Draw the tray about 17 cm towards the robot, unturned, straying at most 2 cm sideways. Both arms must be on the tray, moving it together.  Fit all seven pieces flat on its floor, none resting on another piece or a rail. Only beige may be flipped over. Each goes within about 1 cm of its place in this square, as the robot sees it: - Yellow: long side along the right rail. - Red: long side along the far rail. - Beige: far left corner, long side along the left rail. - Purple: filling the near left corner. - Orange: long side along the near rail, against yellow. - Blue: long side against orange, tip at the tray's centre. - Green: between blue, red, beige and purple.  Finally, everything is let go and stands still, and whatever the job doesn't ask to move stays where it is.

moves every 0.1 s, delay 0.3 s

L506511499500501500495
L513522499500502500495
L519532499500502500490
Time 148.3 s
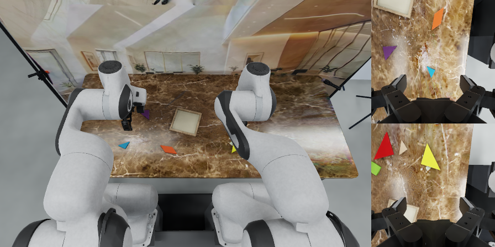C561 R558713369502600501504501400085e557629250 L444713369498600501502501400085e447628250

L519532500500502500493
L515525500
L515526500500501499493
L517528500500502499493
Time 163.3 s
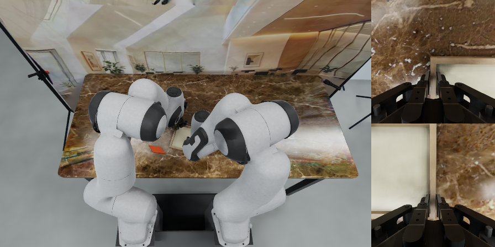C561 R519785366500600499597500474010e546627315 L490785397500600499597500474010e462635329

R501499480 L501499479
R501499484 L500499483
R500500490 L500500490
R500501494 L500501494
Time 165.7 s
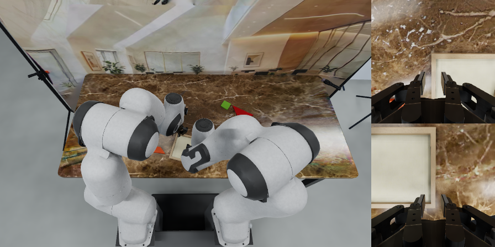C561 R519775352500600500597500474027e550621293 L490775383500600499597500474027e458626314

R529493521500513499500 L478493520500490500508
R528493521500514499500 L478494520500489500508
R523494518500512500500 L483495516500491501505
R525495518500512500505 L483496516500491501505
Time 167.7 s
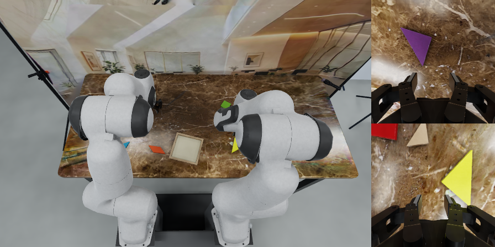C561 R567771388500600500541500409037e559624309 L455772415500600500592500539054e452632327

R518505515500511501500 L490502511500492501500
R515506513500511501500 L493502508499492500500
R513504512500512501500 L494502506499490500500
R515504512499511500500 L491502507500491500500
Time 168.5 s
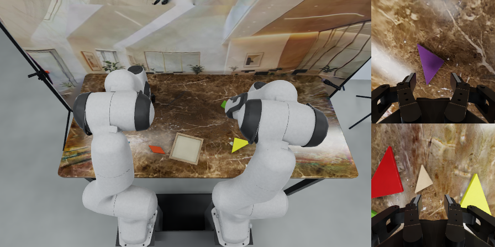C561 R584774400500600500506500400037e563629322 L447775422500600500579500562056e452637334

R506503506499507501500 L497501504499495501500
R503502505500506501500 L498500502499496500500
R504501504500507500500 L497500503500494500500
R505502504500510500500 L497500502500492500500
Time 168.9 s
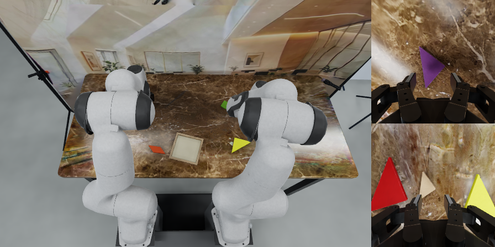C561 R586775401501600500496500400037e564630323 L445775424500600500574500568056e452637335

R505503505500510500500 L497500503500493500500
R502502504500505500500 L499500502500496500500
hold
hold
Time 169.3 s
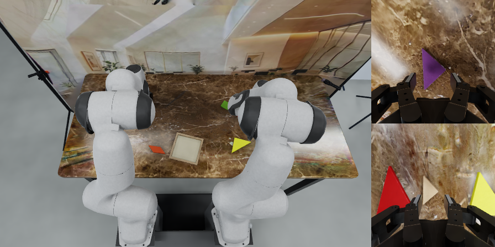C561 R588775403500600500484500401037e564630325 L444776424500600500567500574056e452638335

hold
hold
hold
hold
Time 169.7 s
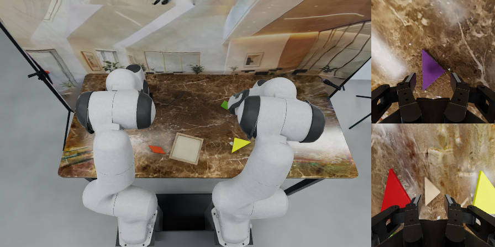C561 R588776404500600500480500402037e564631326 L444776425501600500565500576056e452638336

hold
R500509500 L501508500
R500517501 L502516500
R501522502 L502522501
R501520502 L502521502
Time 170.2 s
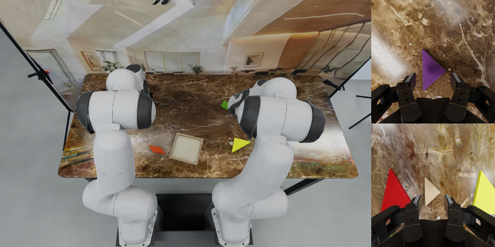C561 R589776403500600500480500402037e564631326 L444776425500600500565500576056e452639336

R501512501 L501513502
R501509501 L500508502
R500505502 L500504502
R500504501 L500503501
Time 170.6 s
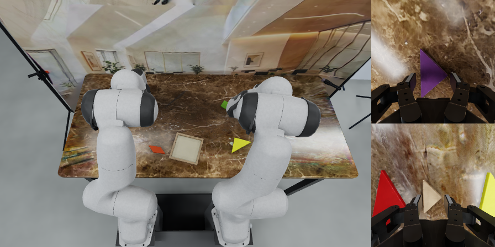C561 R589784403500600500480500402037e565635332 L445784425500600499564501576056e453642340

L500502501
hold
R501501501500500501463 L500501501500500500460
R501501501500500501463 L501501501500500500460
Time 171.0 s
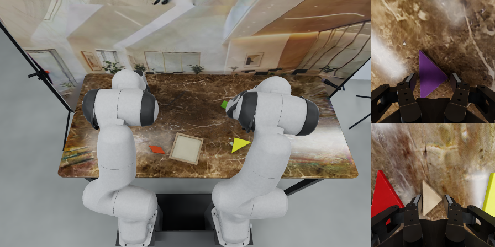C561 R588786404500600500480500402037e565636333 L445786425500600499564500576056e453643341

R501500501500500500466 L500501501500500500460
R500501500499500500470 L500501500500500500460
R499498499499500500470 L500498500500500500460
R500495499500500500470 L500495500500500500460
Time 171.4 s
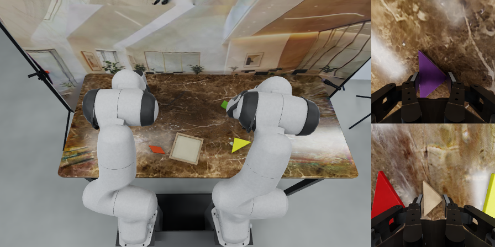C561 R589786404500600500480500402030e566636333 L445786425500600499565500576044e453643341

R501488500 L500488500
R501482500 L500482499
R500478499 L499478498
R500479498 L499479498
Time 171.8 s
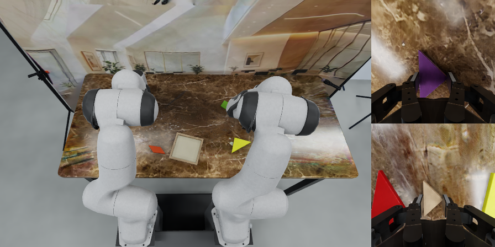C561 R589785404500600500480500402030e565635332 L445785425500600500565500576044e453643341

R500488498 L500488498
R500496498 L500496498
L500501498
hold
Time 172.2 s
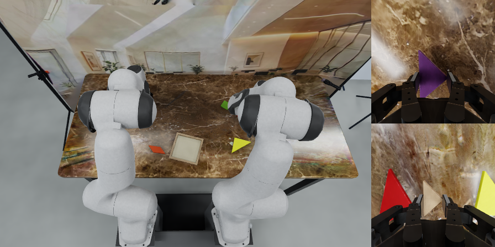C561 R589777404500600500480500402030e565632327 L445777426501600500565500576044e453639337

hold
hold
hold
hold
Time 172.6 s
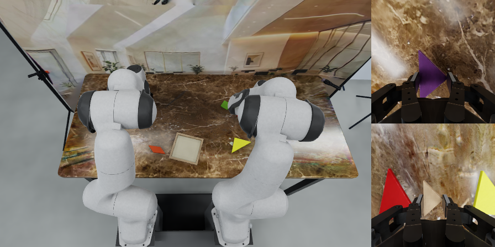C561 R588777404500600500480500402030e564632327 L445777425501600500565500576044e453639336

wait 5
L500500500500523500490
L500500500500545500490
L499500501500551499490
L497500501500550499490
L500500501500551499490
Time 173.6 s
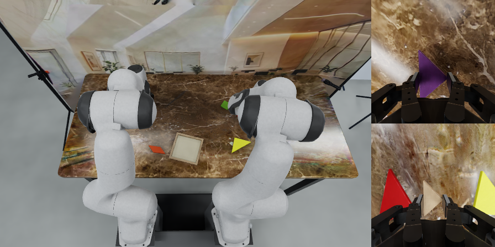C561 R589777404500600500480500402030e564632327 L445777425499600499575501566044e453639336

L501500501500551499490
L500500501500550499490
L499500501500550499490
L500500501500551499490
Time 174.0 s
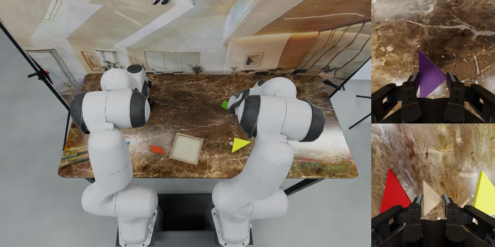C561 R589777404500600500480500402030e564632327 L445777425499600499599501483044e447638336

L501500501500551499490
L508498489500534499490
L514496478500517499490
L520493470501513500490
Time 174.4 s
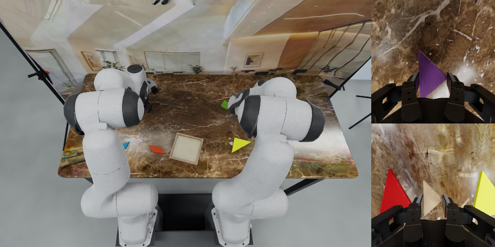C561 R589777404500600500480500402030e564632327 L444777425499600499558500419044e444638336

L520492471501513499490
L517494475500512499490
L517495475500513499490
L519495474501514499490
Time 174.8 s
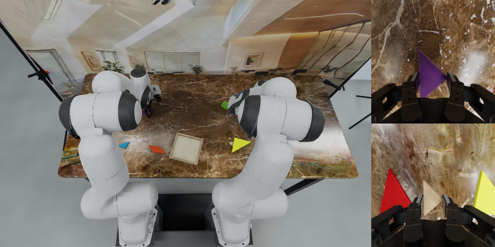C561 R589777404500600500480500402030e564632327 L451775416499600499530500405044e443634330

L518496473501512499490
L518497473501512500490
L518497473500513500490
L519498475500512499490
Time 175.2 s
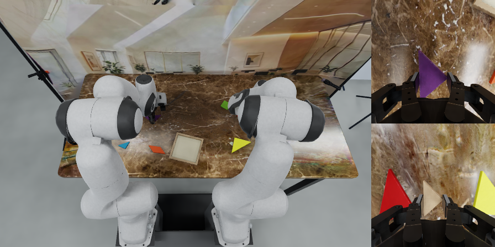C561 R589777404500600500480500402030e564632327 L458773404499600499511499401044e446630323

L518499475501512499490
L518501474501513499490
L518501473500512499490
L519501474500513499490
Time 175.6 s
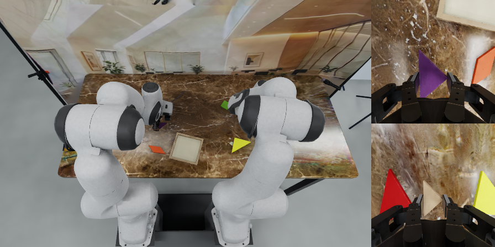C561 R589777404500600500480500402030e564632327 L466772393499600499492499400044e448626315

L518502474501514499490
L516503477501511500490
L516503477500513500490
L518504477500517500490
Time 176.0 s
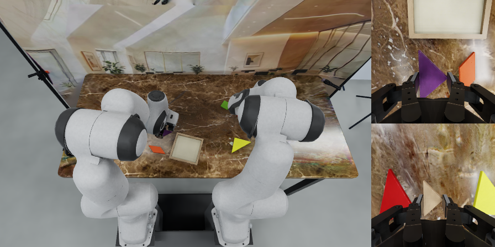C561 R589777404500600500480500402030e564632327 L473772382499600499472499404044e451624309

L513504482500511499490
L512503484501511499490
L510503485500515499490
L512503486500511499490
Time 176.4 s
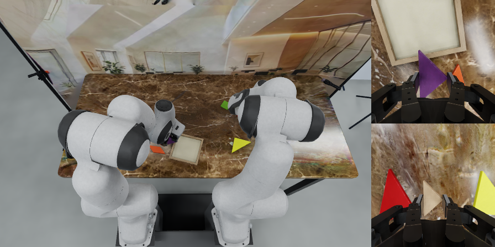C561 R589777404500600500480500402030e564632327 L480774372499600499453499412044e453623305

L509503488501510499490
L507502491501512500490
L508503489500511500490
L506501495500506500490
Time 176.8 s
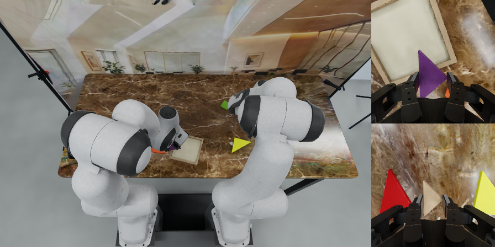C561 R589777404500600500480500402030e564632327 L484776366499600500438499421044e455623303

L503500497500506499490
L503501496500509499490
L505501494500509499490
L505501495501509500490
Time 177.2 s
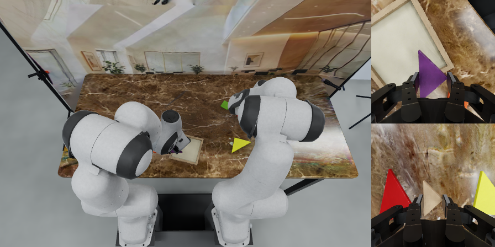C561 R589777404500600500480500402030e564632327 L487776362499600500428499430044e456623303

L505501495501511500490
L505502495501514500490
L503501497500509499490
hold
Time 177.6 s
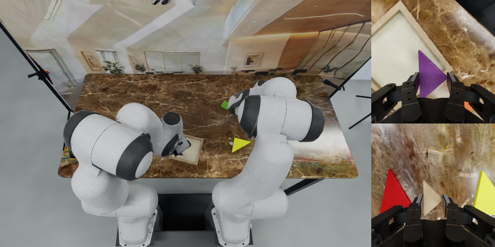C561 R589777404500600500480500402030e564632327 L488777360499600500419499442044e456623302

hold
hold
hold
hold
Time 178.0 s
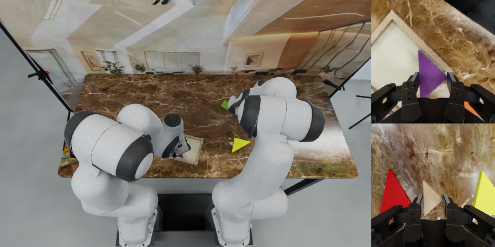C561 R589777404500600500480500402030e564632327 L489777358500600500413500450044e457623302

hold
L501506501
L501512501
L501514501
L500511501
L500506501
L501505500
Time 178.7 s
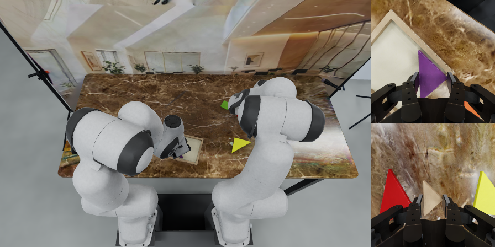C561 R589777404500600500480500402030e564632327 L490780358500600500413500450044e456624306

L501505500
L500504501
L499502500
L499501500
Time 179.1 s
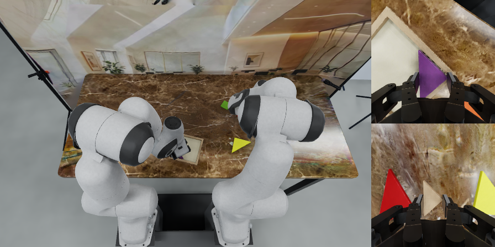C561 R589777404500600500480500402030e564632327 L490783358500600500413500450044e456625311

L498501499
L498501499
hold
hold
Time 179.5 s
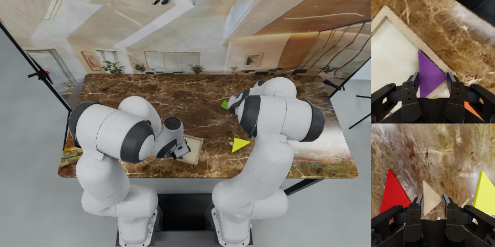C561 R589777404500600500480500402030e564632327 L489784359500600500413500450044e456626312

L499500500501500500514
L499500500501500500512
L500500499500500500512
L500499500500500500505
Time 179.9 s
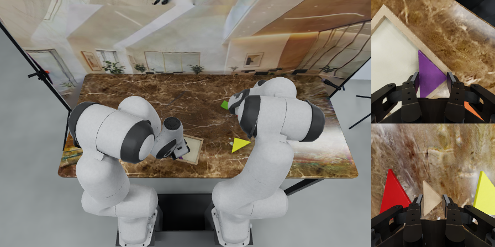C561 R589777404500600500480500402030e564632327 L489784358500600500413500450044e456626312

L500497500
L499495500
L499489499
L500483499
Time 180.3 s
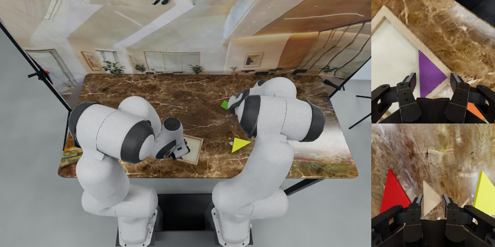C561 R589777404500600500480500402030e564632327 L489784358500600501413501450056e456625311

L499477499
L500476498
L500486498
L500497499
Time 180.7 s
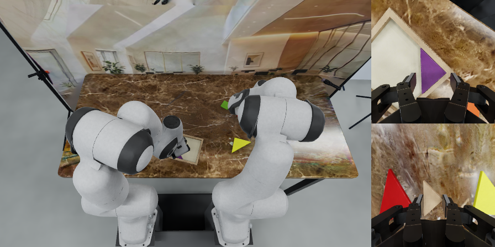C561 R589777404500600500480500402030e564632327 L489778359500600501413501450056e456623304

L499503499
L500502501
hold
hold
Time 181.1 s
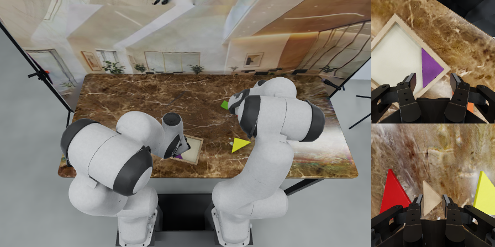C561 R589777404500600500480500402030e564632327 L489774358500600501413500450056e457622295

hold
hold
R488498497500494500490 L490498502500497500500
R475495494500488500490 L480495504500493500500
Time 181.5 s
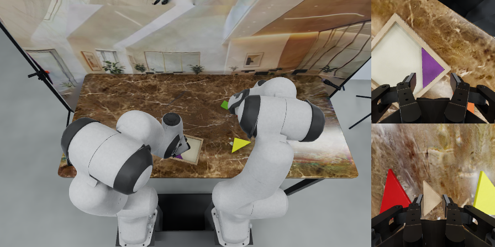C561 R589777404500600500480500402030e564631326 L489774358500600501413500450056e457622295

R464494491500487500490 L472492505500492500500
R465494490500487500490 L473492504500492500500
R472496491500488500490 L478494503499493500500
R472496491501488500490 L477495504499493500495
R469495491501487500490 L476494505500492500495
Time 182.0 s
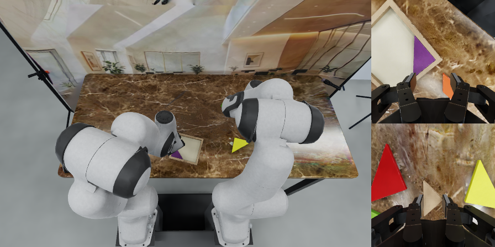C561 R578775401500600499496499400030e562629323 L481772360500600501419501442056e456621292

R469496491500488500490 L476494504500493500500
R470496492500488500490 L476496502500494500500
R471497492500486500490 L476497504500493500500
R471497491500488501490 L476498504500493500500
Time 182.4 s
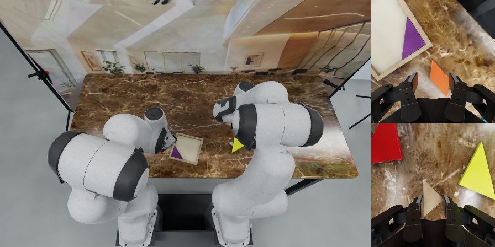C561 R565773398500600500515500401030e559627318 L471770362500600501426501433050e454621289

R469498491500488501490 L476499504499493500500
R469499491501487500490 L476500504499492500500
R470499491501488500490 L477500505500493500500
R469500491501488500490 L479501505500493500494
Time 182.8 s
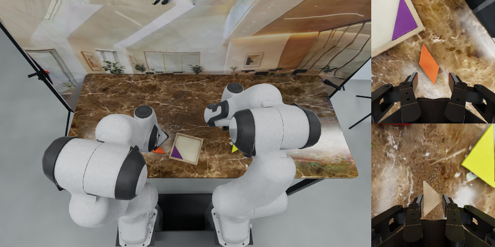C561 R552772394500600499533499406030e556626315 L461769364500600501434501425050e453621288

R470500492500487500490 L480502505500492500494
R470501493500488500490 L480502505500493500500
R470502492500488501490 L482503504500493500500
R470503491500487501490 L483503504500492500500
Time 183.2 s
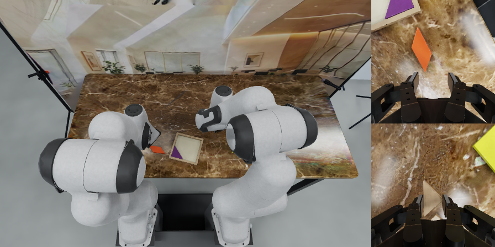C561 R539771391500600500551500414030e553625313 L451769366500600501443501418046e451620289

R471503492500488500490 L484503504500493500500
R469505492500488500490 L485503504500493500500
R469505493500487500490 L486504503499493500500
R470505494500488501490 L487503503499493500500
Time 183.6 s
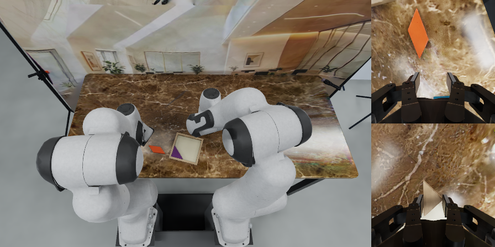C561 R526772387500600499566500425030e550625312 L443770367500600501453501412044e450621292

R469505493500488501490 L489503504500493500500
R471506494501487500490 L491502503500493500500
R471506494500488500490 L492503502500493500500
R483504497500494500490 L494502502500496500500
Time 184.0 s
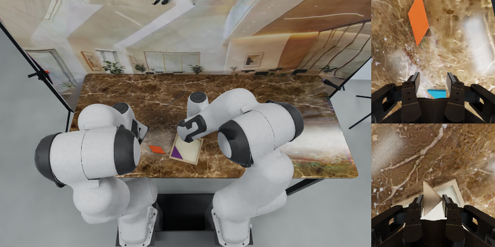C561 R515773384500600499578499437030e547626314 L438771368500600500462500407044e448621296

R488503498500494501490 L496501502500496500500
R488503497500491500490 L496501501500495500500
R484504496500491501490 L495501501500495500500
R487503498500493500490 L496501501500496500500
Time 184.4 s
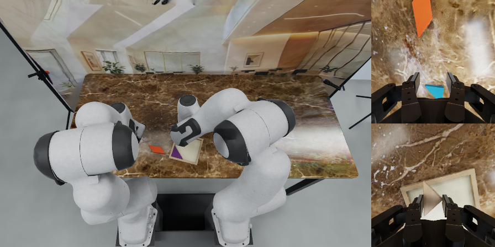C561 R504775381500600499587500450030e544627316 L434772369500600500471500404044e446621298

R492502499500495500490 L498501502500497500500
R492502499500495500490 L498501502500497500500
R492502498500494501490 L497501501500496500500
R493503499500493501490 L497501501500496500500
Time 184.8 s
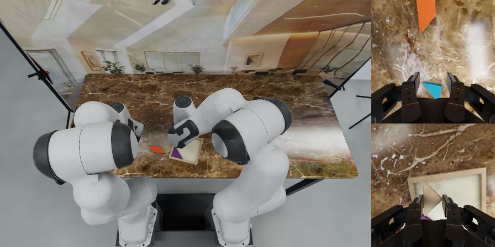C561 R499776380500600500592500461030e543628317 L432772369500600500478500402044e446621298

R493503499500493500490 L498500501500496500500
R493502499500494500490 L499500501500497500500
R496501500
hold
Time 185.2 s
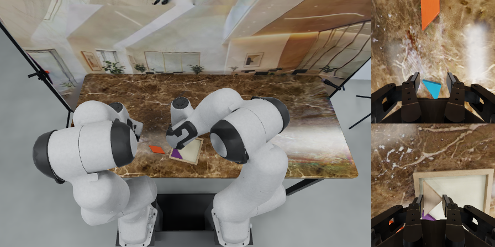C561 R496777379500600500595500470030e542628318 L431773369500600500484500401044e445621299

hold
hold
hold
R498506500
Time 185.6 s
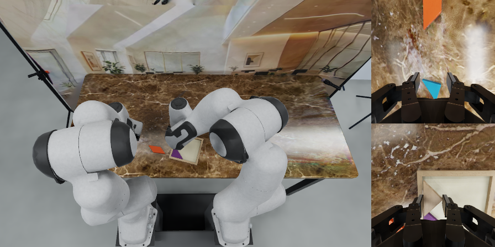C561 R495777379500600500596500474030e542629319 L431773370500600500485500401044e445621299

R497511501
R498512501
R499510501
R500506500
R499506500
R499504501
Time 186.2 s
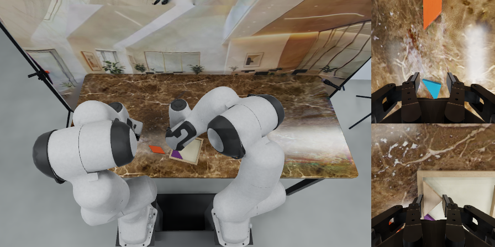C561 R494781379500600499597500474030e541631322 L431773370500600500485500401044e445621299

R499503501
hold
R499501500
R498501501
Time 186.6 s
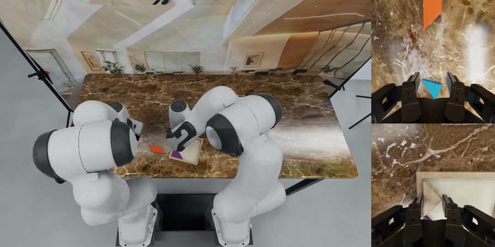C561 R494783379500600499597500474030e540632324 L431773370500600500485500401044e445621299

R498500501
hold
hold
R500500500500500500514
R500500500500500500511
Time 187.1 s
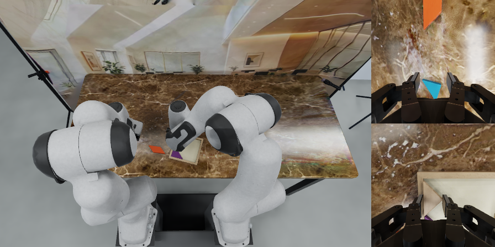C561 R494783379500600499597500474030e540632324 L431773370500600500485500401044e445621299

R500500500500500500511
R500500500500500500505
R500497500
R500495500
